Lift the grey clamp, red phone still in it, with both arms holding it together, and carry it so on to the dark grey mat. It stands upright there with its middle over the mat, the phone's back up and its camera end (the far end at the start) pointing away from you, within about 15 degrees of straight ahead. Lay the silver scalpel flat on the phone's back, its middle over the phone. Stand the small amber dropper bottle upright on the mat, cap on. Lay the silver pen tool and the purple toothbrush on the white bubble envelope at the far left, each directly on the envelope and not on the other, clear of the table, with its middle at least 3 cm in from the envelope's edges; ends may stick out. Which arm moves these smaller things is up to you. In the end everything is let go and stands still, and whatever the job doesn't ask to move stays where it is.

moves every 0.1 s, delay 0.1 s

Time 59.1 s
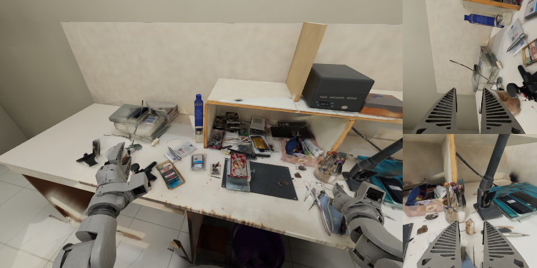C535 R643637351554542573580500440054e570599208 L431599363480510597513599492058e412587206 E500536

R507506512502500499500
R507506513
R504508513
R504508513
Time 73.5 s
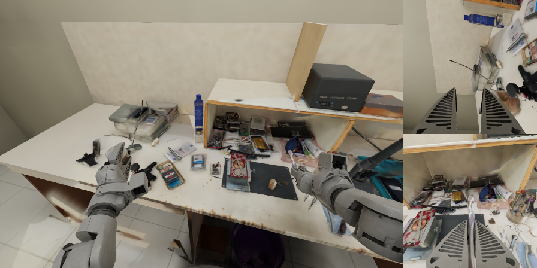C535 R587617360511554583597511480014e567604221 L431599363480510597513599492058e412587206 E500536

R436508554504494515490e487507536
R426508556503493515490e486506541
R415505557502492515490e486504545
R405503555501491514490e486501547
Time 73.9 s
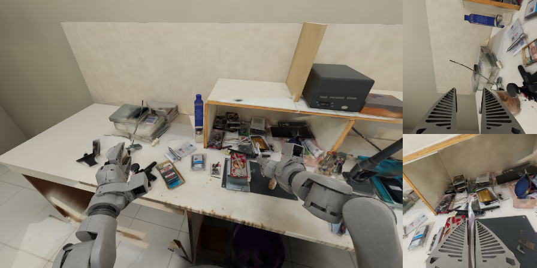C535 R558622380492552585594531490014e562606234 L431599363480510597513599492058e412587206 E500536

R399501552500491511490e486498548
R396500545500490508490e486495548
R395501538500489506490e486492548
R400504530499490502490e486490547
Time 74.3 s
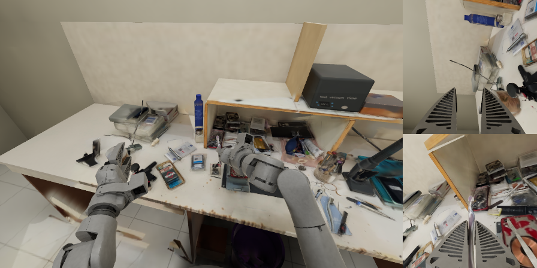C535 R510626398470551581589546504014e556605254 L431599363480510597513599492058e412587206 E500536

R407507524499491498490e487487547
R419510520500491495490e489485545
R435514518500493492490e491483542
R452517517501495490490e492482540
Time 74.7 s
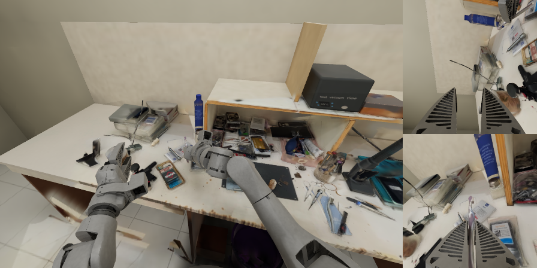C535 R478633403463555575590541514014e552601269 L431599363480510597513599492058e412587206 E500536

R469516519503497488490e494481536
R485516522505499486490e495481533
R499513526506500485490e496481530
R510509529506501486490e497482527
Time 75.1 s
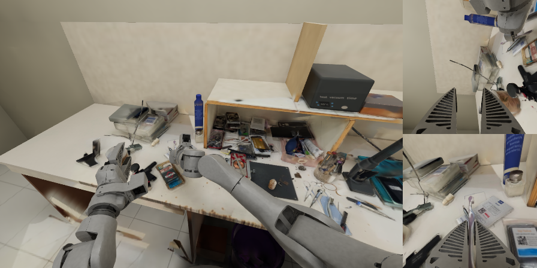C535 R467643409470558576595524519014e550594282 L431599363480510597513599492058e412587206 E500536

R517504530506502487490e497483523
R520499528506502489490e498485519
R519496525506502491490e499488515
R515495519505502493490e500491511
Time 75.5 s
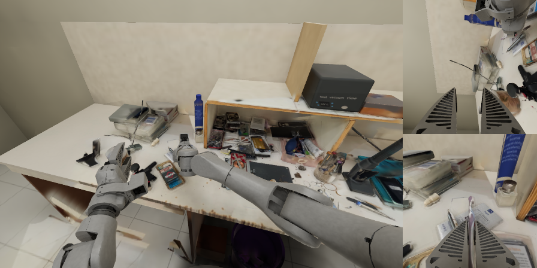C535 R474646419482557580598506518014e549589290 L431599363480510597513599492058e412587206 E500536

R509495512503501496490e499494507
R502495506e499497503
R498497501
R497497500
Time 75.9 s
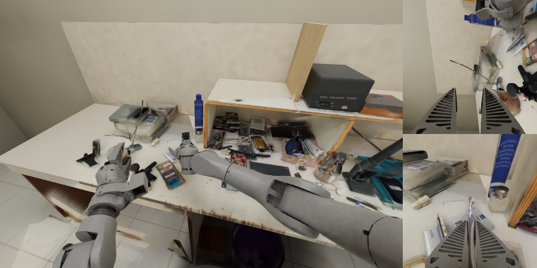C535 R477646423487555582599500516014e549587293 L431599363480510597513599492058e412587206 E500536

R497497500
R497497501
R497497501
R497498500
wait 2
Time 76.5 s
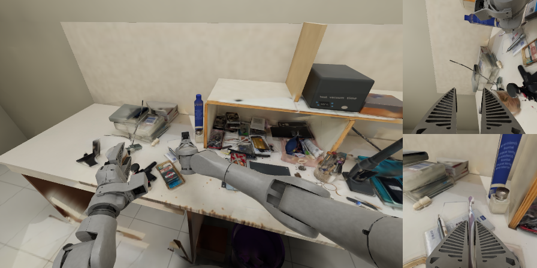C535 R477645423486555583599500516014e548587293 L431599363480510597513599492058e412587206 E500536

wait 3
R500503501
R499506503
R499507504
R498507504
R498507503
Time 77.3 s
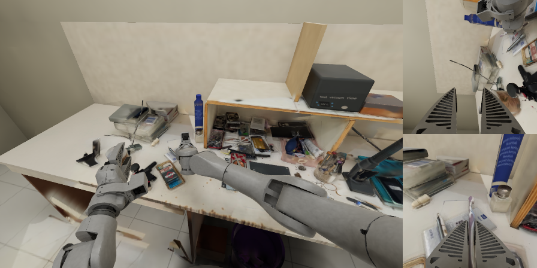C535 R476648424486555582599500517014e547586293 L431599363480510597513599492058e412587206 E500536

R498508502
R499506501
R500504501
R500501501501500500514
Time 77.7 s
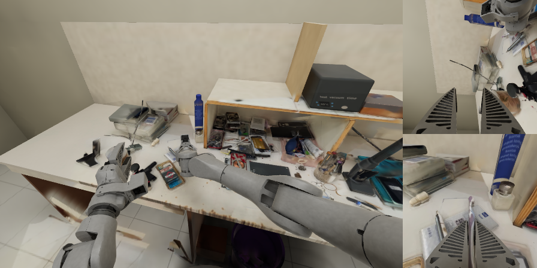C535 R476651425486555582599500517014e545586292 L431599363480510597513599492058e412587206 E500536

R499500500501500500511
R499500500501500500509
hold
hold
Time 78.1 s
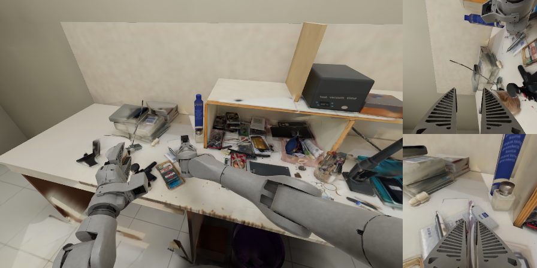C535 R476651425486554583599500517023e544586292 L431599363480510597513599492058e412587206 E500536

hold
R500491500
R500483500
R504475489499501500528
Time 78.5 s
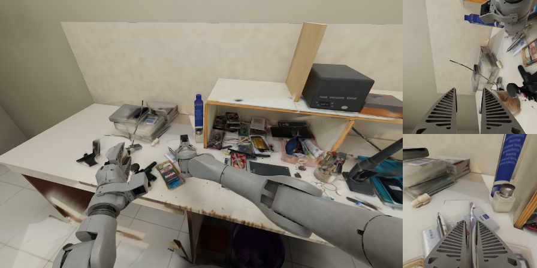C535 R475649424486554583599500517023e546586292 L431599363480510597513599492058e412587206 E500536

R507469479499501500528
R508470472499500500515
R509472472e516515485
R507484483e505511488
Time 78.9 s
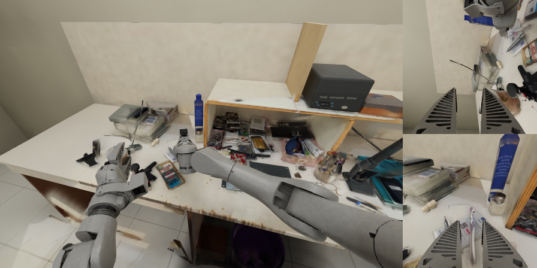C535 R477635417486554583599500516049e553589292 L431599363480510597513599492058e412587206 E500536

R502501490
R502503498
R503501500
R503501500
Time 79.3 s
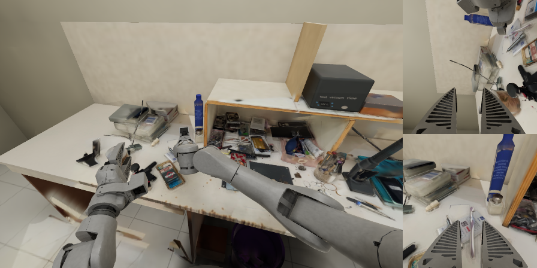C535 R477633413486554583599500517049e554591289 L431599363480510597513599492058e412587206 E500536

R503500501
R502500501
hold
hold
hold
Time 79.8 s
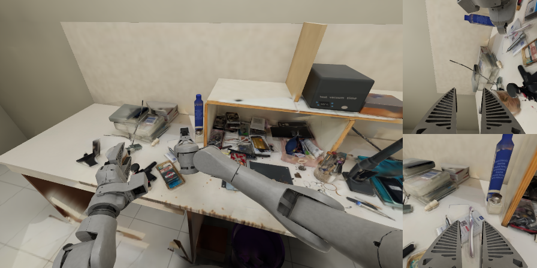C535 R478633414486555583599500517049e554591289 L431599363480510597513599492058e412587206 E500536

hold
hold
hold
hold
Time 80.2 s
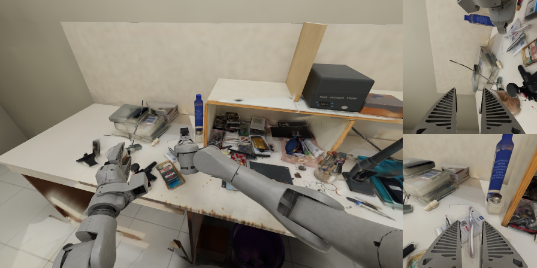C535 R478633414486555583599500516049e554591289 L431599363480510597513599492058e412587206 E500536

hold
hold
hold
hold
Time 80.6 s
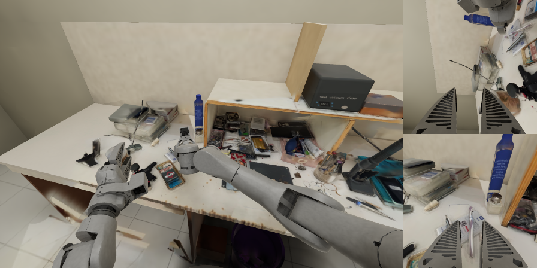C535 R478633414486555583599500516049e554591289 L431599363480510597513599492058e412587206 E500536

hold
hold
hold
hold
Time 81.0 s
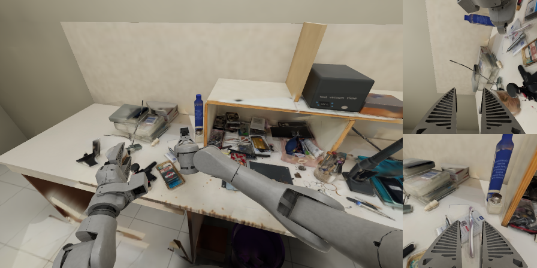C535 R478633414486555583599500516049e554591289 L431599363480510597513599492058e412587206 E500536

done
